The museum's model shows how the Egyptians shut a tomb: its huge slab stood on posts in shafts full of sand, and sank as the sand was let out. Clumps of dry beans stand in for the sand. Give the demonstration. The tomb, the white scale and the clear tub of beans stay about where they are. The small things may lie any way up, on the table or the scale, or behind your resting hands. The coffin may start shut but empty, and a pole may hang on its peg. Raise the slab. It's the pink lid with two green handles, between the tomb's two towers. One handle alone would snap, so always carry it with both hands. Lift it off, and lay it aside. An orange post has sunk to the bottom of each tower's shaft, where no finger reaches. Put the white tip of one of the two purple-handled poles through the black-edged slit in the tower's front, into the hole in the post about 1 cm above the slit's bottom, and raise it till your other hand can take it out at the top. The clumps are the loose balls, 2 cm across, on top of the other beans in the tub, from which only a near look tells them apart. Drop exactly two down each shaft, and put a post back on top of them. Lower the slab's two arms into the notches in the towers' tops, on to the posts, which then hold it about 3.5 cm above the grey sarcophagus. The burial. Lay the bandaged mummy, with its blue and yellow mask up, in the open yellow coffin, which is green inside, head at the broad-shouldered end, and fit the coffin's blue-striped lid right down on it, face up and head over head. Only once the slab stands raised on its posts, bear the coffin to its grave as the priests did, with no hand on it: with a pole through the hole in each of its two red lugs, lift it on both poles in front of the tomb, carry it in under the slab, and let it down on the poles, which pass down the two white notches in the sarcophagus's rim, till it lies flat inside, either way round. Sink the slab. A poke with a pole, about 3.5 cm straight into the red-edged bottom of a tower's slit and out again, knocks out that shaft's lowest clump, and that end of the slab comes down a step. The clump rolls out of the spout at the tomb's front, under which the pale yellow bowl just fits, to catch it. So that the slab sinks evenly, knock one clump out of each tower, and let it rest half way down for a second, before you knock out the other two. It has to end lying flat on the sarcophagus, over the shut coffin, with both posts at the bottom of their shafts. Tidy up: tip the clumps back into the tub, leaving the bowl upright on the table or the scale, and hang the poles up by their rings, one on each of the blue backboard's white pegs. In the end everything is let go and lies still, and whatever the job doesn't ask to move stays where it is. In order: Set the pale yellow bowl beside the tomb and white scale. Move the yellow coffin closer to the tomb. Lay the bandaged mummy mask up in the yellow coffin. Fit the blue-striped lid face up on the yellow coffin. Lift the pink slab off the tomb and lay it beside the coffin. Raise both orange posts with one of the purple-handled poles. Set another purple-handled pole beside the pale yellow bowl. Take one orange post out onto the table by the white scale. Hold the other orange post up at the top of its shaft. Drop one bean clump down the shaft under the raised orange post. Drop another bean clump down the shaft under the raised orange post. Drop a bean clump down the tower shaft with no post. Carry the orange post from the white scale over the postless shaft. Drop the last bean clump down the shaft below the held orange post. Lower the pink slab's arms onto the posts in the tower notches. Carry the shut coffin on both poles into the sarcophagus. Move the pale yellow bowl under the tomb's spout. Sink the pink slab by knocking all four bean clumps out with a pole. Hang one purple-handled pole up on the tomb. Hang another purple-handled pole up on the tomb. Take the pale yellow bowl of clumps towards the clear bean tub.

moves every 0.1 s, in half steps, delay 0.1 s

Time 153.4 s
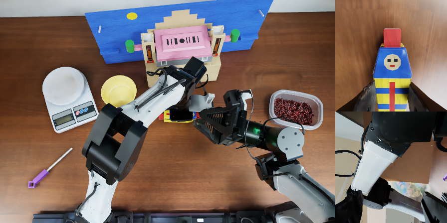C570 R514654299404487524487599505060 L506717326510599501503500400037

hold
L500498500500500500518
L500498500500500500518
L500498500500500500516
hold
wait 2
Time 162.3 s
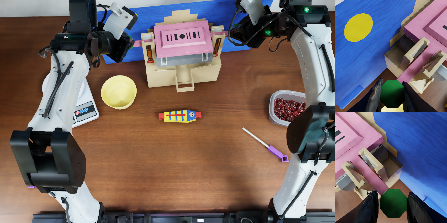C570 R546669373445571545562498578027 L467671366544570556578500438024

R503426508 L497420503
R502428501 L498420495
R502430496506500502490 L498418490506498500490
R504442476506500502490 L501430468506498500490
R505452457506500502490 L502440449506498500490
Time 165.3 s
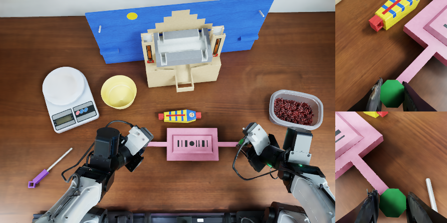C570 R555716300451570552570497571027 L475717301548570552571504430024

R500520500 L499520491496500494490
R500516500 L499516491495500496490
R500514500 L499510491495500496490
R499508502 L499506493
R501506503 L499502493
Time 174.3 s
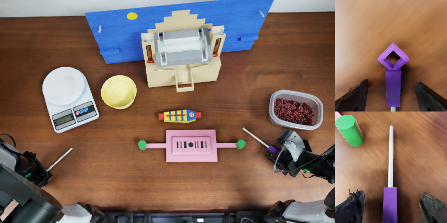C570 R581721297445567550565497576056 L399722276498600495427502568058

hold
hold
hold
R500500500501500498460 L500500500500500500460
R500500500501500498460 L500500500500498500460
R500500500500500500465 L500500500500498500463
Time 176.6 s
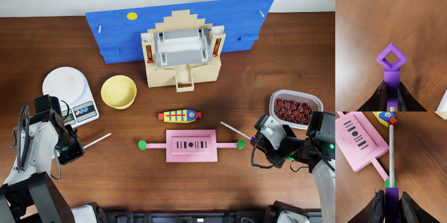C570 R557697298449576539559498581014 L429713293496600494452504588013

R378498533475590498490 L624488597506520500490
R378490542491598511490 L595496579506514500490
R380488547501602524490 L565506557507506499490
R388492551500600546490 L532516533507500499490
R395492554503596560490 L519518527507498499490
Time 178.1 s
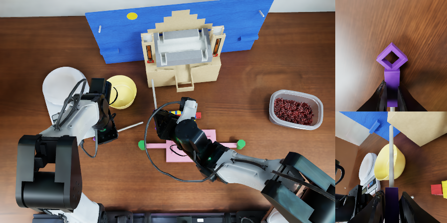C570 R488696319443541571566574510014 L448722308495600496464502593013

R492482534505504504490 L506500500
R494482526505504504490
R498482521506504502490
R498480521507504503490
R498480521507506503490
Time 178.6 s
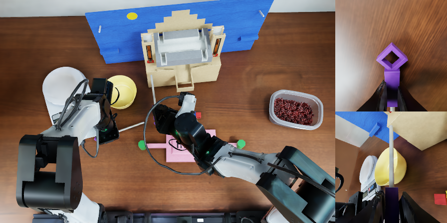C570 R487696322442541570565575510014 L449722308495600496465502593013

R500482522506506502490
R501488518504504500490
R503492514
R503498508
R503500503
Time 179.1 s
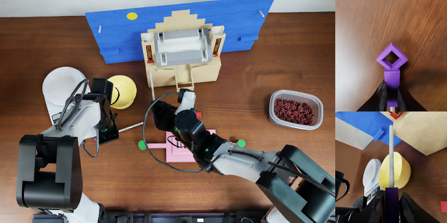C570 R487693324441538571563577511014 L449722308495600496465502594013

R503500503
hold
hold
hold
hold
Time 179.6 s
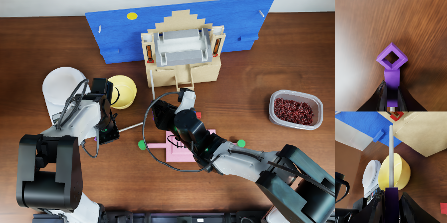C570 R487693324442538572564576511014 L449722308495600496465502593013

hold
hold
R501502507 L500500500500500500524
R500502515 L500500500500500500524
R499502528 L500500500500500500517
R498504536
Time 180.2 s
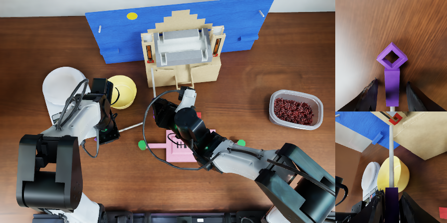C570 R487693327444538573565576510014 L449722308495600496465502593036

R495502528
R493504517
R490502502499492502490 L500488504
R491502496499494502490 L499478508
R492502492499494502490 L500450522
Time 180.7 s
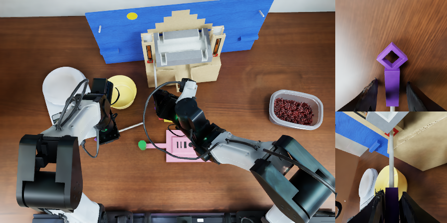C570 R488694333445538574565575509014 L449722308495600495465503593036

R492500492498494504490 L501424533
R492500492499494502490 L503400540510504502522
R492500492499494502490 L504388536514508504522
R493500495 L512382548524536516511
R495500496 L521380565531562528500
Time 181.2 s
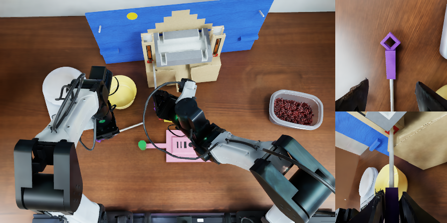C570 R488694332444538573565576510014 L451707311494600494469503595057

R497500497 L522380572533582540500
L516378572535590547500
L509376571535592551500
L507372570534594553500
L507368570535596556500
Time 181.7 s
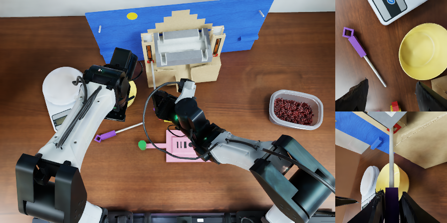C570 R487694332443538573564576511014 L458691322478596519520486597058

L511366572535596556500
L514362571535598556500
L515360569534598558500
L514360564534598560500
L518360562534598560500
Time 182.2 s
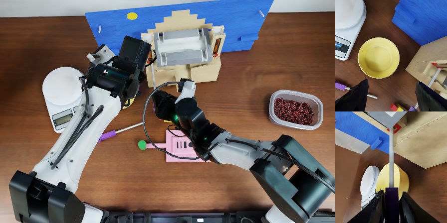C570 R487694332443538573564576511014 L464673336477582553576481562058

L518372551531588556500
L517384542527580550500
L510414524518554536500
L502434512512532522500
L492446503511516511500
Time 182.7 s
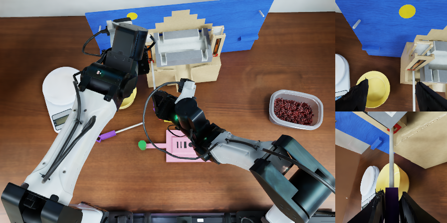C570 R487694332443538573564576511014 L469659346489569572599501514058

L488450504511506505500
L488452504513502501500
L486452503513500499500
L487458501512500498500
L491466501509500499500
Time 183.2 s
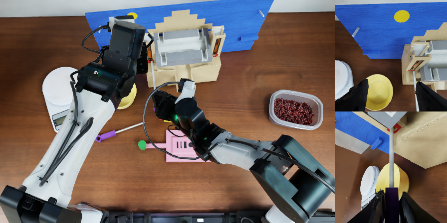C570 R487694332443538573564576511014 L468656346490567574599503511058

L497482501
hold
L500506500
L500506500
L500506500
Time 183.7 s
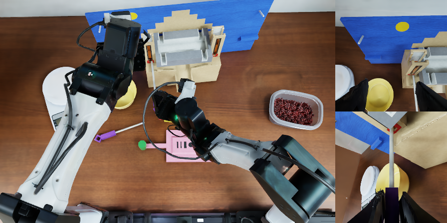C570 R487694332443538573564576511014 L467652347490564576599502511058

L500506500
L500506500
L500506500
L500506500
L500506500
L500506500
L500506500
L500506500
L500506500
L500506500
L500506500
L500506500
R497502503 L500504500
R495504507 L500506500
R495504511 L500504500
R494502515 L500504500
R494494515 L500504500
R494488515 L500504500
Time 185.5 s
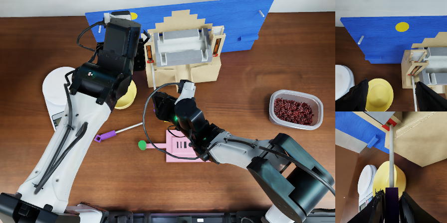C570 R487696332443539572565575510014 L467652347490564576599502511058

R495488513 L500504500
R495486513 L500504500
R494486515 L500504500
R495488513 L500504500
R496490509 L500504500
R498494504 L500504500
R501496503
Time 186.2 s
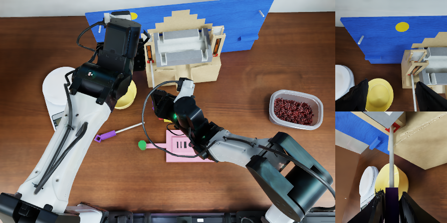C570 R486695333443538572564576511014 L467652347490564576599502511058

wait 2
R500498504
R499498508
R499498513
R498502514
R499504513
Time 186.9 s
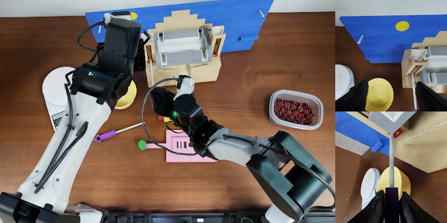C570 R486693335443537573564576511014 L467652347490564576599502511058

R500504515
R500504515
R500504515
R499504513
R498504510
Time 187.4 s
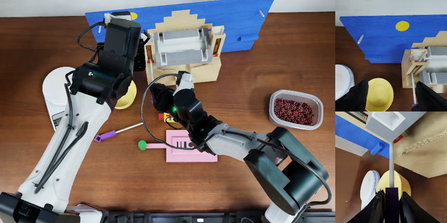C570 R486693339442537573564576511014 L467652347490564576599502511058

R500504506
R501504503
R500504500
R501504498
R501504498
R501504498
R503504499
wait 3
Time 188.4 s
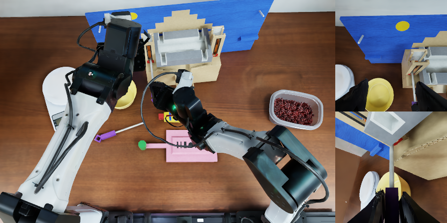C570 R486694340443538573564576511014 L467652347490564576599502511058

hold
R500496500 L536506517
R500490500 L575512534
R497472503503500503490 L585508551
R497456503 L574488557506498496500
R497442503507502505490 L534466549509494493500
R497428501508502506490 L513460540511494494500
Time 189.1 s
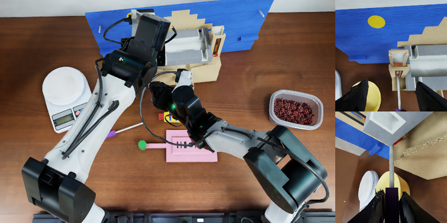C570 R485694340443540572565575510014 L480659355490567574599504510058

R497416501512502507490 L503464523509496495500
R497404503516502509490 L501468513508498497500
R497402501518502510490 L501470507506500496500
R498408499518502508490 L501470507506500496500
R498420499515502506490 L503470508506500496500
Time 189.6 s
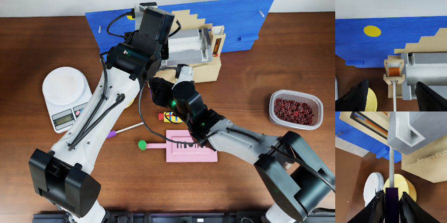C570 R485685340443537573565575512014 L481659357489566574599504511058

R498432499513502505490 L503470508506500496500
R496440498512502507490 L502476505
R497446497510502506490 L501488503
R497450497510502506490
R498450499510502506490
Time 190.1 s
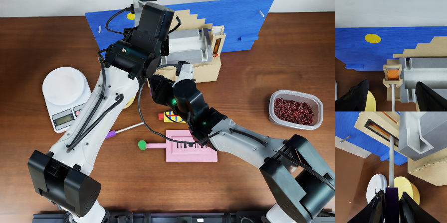C570 R486683340443537573565575513014 L481655358490564576599502511058

R498450499510502506490
R498448499510502506490
R498454499510502506490
R500470500507502505490
R500490500
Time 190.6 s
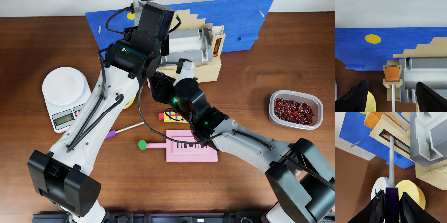C570 R486678340442533575563576515014 L481655358490564576599502511058

hold
hold
hold
hold
hold
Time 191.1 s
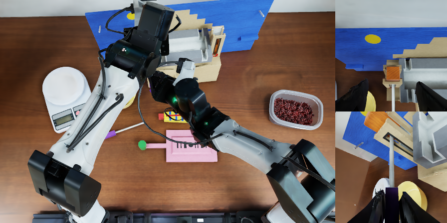C570 R485677340442532575563576516014 L481655358491564576599502511058

hold
L498510504
L498516510
L496534520
L496552531
L495564528
L493572521492500503500
L494566515491502505500
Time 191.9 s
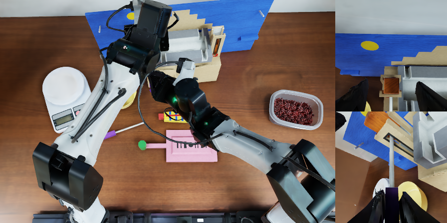C570 R485677340442531575563576516014 L481660364491563577599499513058

L495558513494502504500
L496548509496502505500
L496544505495502507500
L496538500493504506500
L494532498493504506500
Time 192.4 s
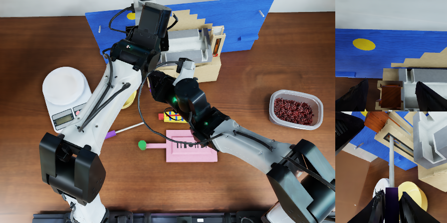C570 R485677340442531575563576516014 L481664367491563577599499513058

L495528496496502505500
L496528494496502505500
L496528494496502505500
L496526494496502505500
L498518495496502505500
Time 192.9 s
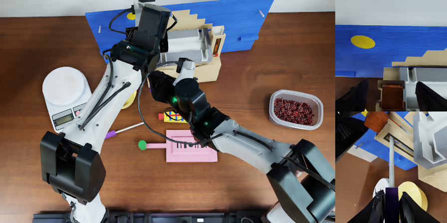C570 R485677340442531575563576516014 L480666367491564577599500512058

L499508497
L498504499
L498504499
hold
hold
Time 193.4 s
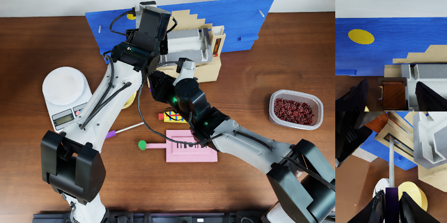C570 R485677340442531575563576516014 L480667367490565576599501511058

hold
L500500500500500500460
L500500500500500500460
L500500500500500500463
L500500500500500500478
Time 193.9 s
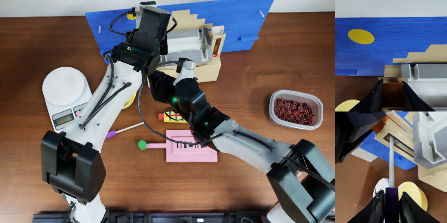C570 R485677340442531575563576516014 L480668367490565576599501511022

L500500500500500500479
L500500500500500500479
hold
R502502486 L500496500
R503504473 L500494500
R507506442496500498490 L500492500
R509504417 L500492500
R512502405494500500490 L500492500
